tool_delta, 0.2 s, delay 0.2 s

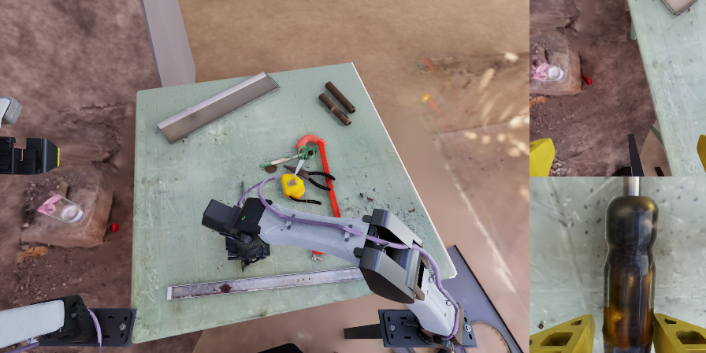R -50 754 198, -12 99 0, 99 12 8, 36. L -458 469 306, -1 88 48, 100 1 -1, 94. Camera 782, 0 87 49, 100 0 0

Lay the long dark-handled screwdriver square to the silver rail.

R497497498500498500464 L500500500
